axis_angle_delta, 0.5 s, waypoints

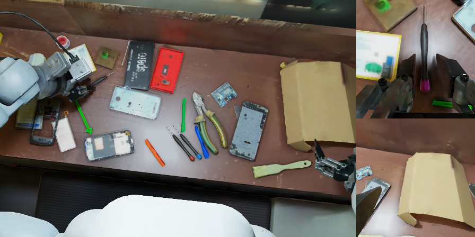R 297 -338 200, 78 20 -59, 25 -97 1, 101. L 404 262 24, 26 -34 -90, -79 -61 0, 25. Camera 96 -2 1265, 19 2 -98, 10 -100 0

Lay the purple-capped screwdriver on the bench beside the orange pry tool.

left position: 0.4 -0.3 -1.3; rotation: 0.02 -0.24 0.97 0.1; gripper: 2.4
